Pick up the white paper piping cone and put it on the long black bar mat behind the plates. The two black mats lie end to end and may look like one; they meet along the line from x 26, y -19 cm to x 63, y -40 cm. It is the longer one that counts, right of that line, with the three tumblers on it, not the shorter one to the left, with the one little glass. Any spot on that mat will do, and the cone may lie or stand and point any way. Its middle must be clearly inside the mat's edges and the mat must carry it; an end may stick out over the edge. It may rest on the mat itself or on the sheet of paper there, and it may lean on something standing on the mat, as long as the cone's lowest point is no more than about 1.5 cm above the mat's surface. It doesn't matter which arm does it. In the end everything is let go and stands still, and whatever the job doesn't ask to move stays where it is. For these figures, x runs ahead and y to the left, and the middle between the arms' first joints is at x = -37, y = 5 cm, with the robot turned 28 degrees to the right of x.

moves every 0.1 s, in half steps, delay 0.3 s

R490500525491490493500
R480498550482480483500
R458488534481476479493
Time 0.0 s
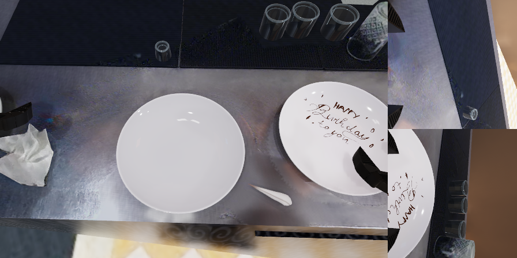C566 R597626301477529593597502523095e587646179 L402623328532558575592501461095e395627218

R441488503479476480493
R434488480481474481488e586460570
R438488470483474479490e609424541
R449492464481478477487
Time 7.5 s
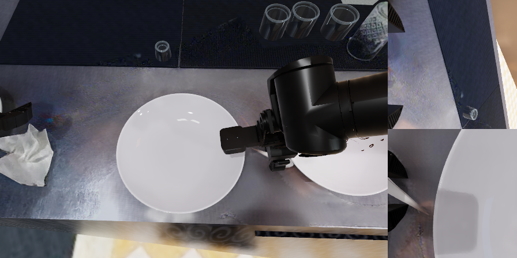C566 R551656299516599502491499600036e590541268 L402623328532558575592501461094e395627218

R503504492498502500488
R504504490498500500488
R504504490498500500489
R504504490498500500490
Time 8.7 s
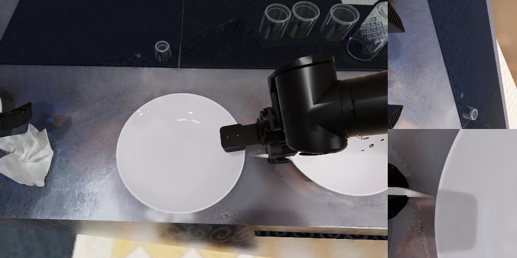C566 R551655300516599503492499600010e590540268 L402623328532558575592501461094e395627218

R502506488496500499504
R502506490
R504506490
R504506490
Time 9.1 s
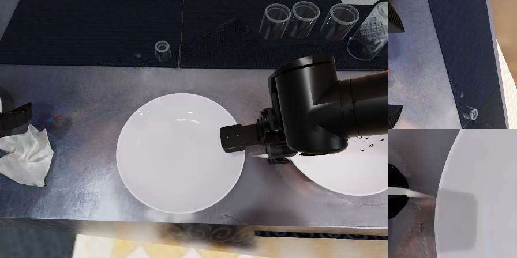C566 R551655300516599503492499600010e590540268 L402623328532558575592501461094e395627218

R502506490
R502506490
R504506490
R504506490
R492498476
R482490463500500500500
R477488456
R479486456
R480480456
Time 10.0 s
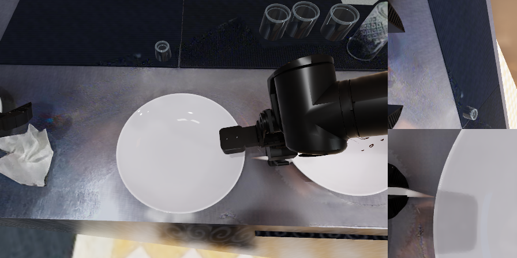C566 R550655297516599502492499600010e590540268 L402623328532558575592501461094e395627218

R482476457
R487464464
R491456468
R496446489506496501500
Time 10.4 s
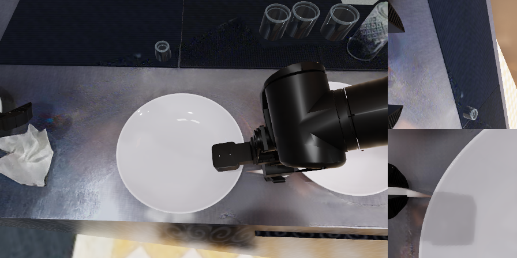C566 R545652287516599502492499600010e588538267 L402623328532558575592501461094e395627218

R501440504510496502500
R502440525510496504500
R502444539510496504500
R504456553512498502500
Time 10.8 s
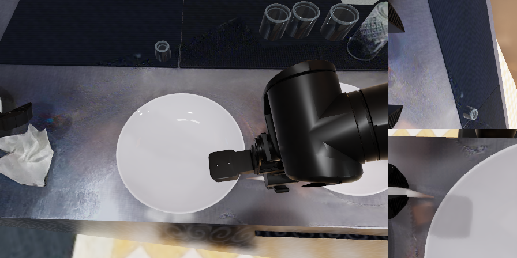C566 R544643282516599504491498600010e589532263 L402623328532558575592501461094e395627218

R503464561512496502500
R502474565510496504500
R500480567510498504500
R501488569510498504500
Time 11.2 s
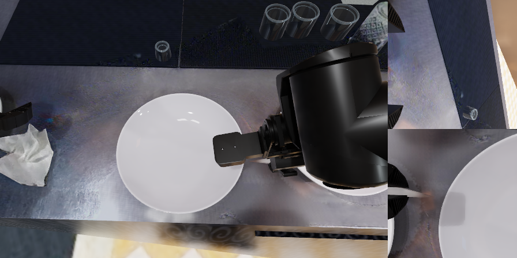C566 R544633291514598511487490599010e593529258 L402623328532558575592501461094e395627218

R501494569510498504500
R502502567508498503500
R501506569508498503500
R501510569508498503500
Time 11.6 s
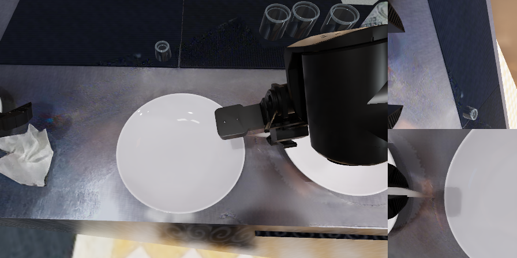C566 R544629305511598519485483597010e594529258 L402623328532558575592501461094e395627218

R499512569508498503500
R500514567508498501500
R500514567508496501500
R497516568510496504500
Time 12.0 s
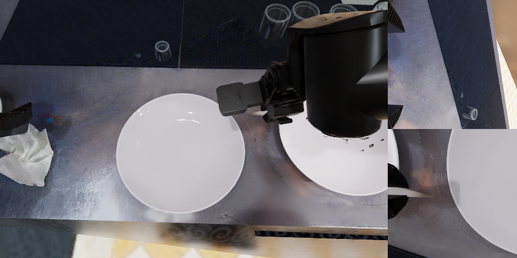C566 R544630320508596525483476596010e594532261 L402623328532558575592501461094e395627218

R497516568510498504500
R495516568508498503500
R495514568508498503500
R495516568510498502500e494536525
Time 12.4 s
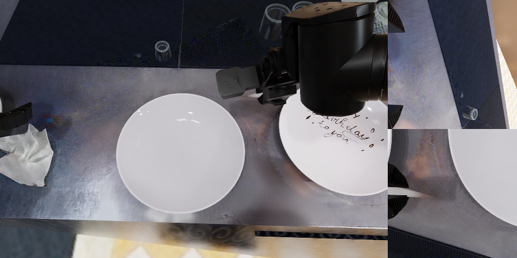C566 R543633334505595532480470593010e592536265 L402623328532558575592501461094e395627218

R493516568510496502500e492538525
R490516565507496505500
R491512569510498504500
R495516568510498504500
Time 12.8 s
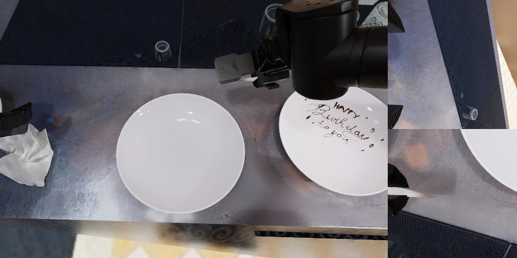C566 R542636349503592538478463590010e590542270 L402623328532558575592501461094e395627218

R491516567508496503500
R495518570508498501500
R491518569508498501500
R492522566
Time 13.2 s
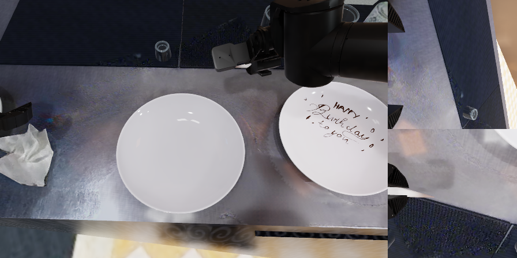C566 R539639362499590544477457587010e586549274 L402623328532558575592501461094e395627218

R494522564e468558523
R498514540e483544516
R495516532
R490516535
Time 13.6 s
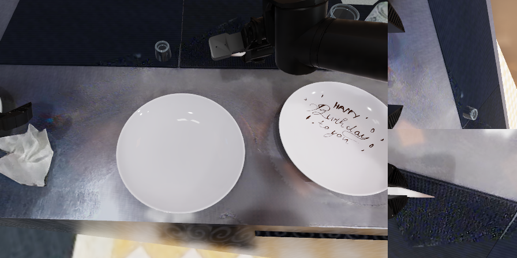C566 R538642376498588548475453585010e580557278 L402623328532558575592501461094e395627218

R495518534
R499512522
R500510516
R496512514
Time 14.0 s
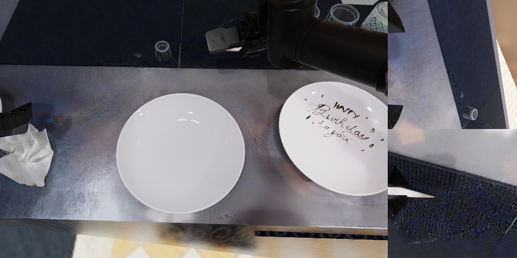C566 R536646383498588547476453585010e575566281 L402623328532558575592501461094e395627218

R496512512e495530503
R498510510e498528502
R499512508
R498508510
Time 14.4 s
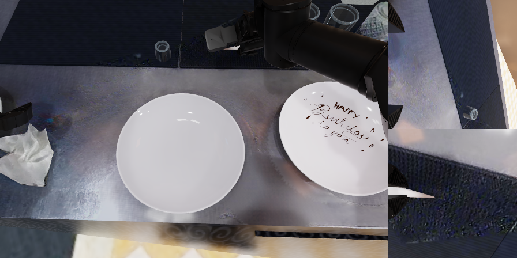C566 R536648387498588548475453585010e571570282 L402623328532558575592501461094e395627218

R495508507
R497508508
R499504506
hold
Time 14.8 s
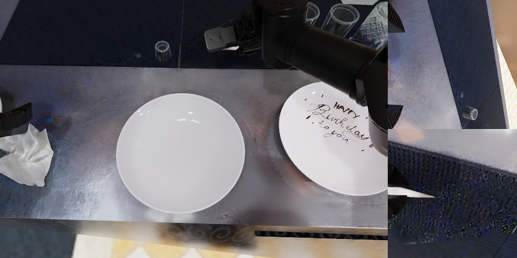C566 R536651389498588548476453585010e570575282 L402623328532558575592501461094e395627218

Re506508499
Re508508499
hold
hold
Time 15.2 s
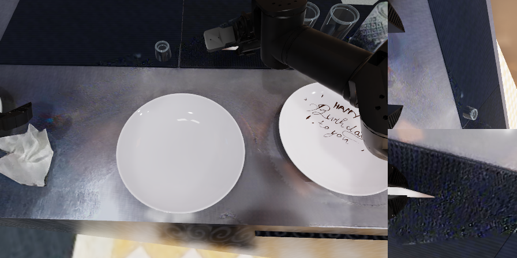C566 R536651390498588548475453585010e568576283 L402623328532558575592501461094e395627218

hold
hold
R502500500500500500517
R502500500500500500517
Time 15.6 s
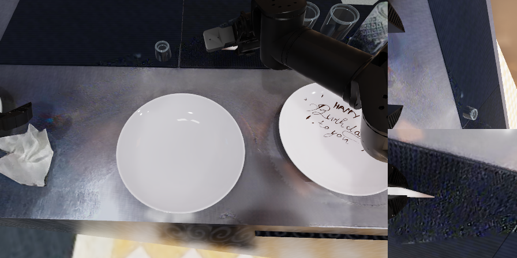C566 R535651389498588548476453585010e569577283 L402623328532558575592501461094e395627218

R501490496500500500529
R499480492500500502521
R499446480500500502540
R499420467502500500531
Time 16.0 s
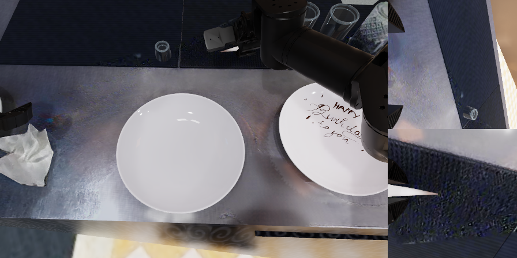C566 R536651389498588548476453585024e570576282 L402623328532558575592501461094e395627218

R494404459502498500540
R489410452500498500534e551444482
R492446472500498500524e530474489
R489482490502498502512
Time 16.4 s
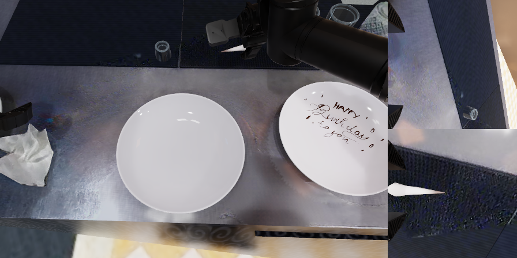C566 R537641384498588547477453585065e577568281 L402623328532558575592501461094e395627218

hold
hold
hold
R500496502
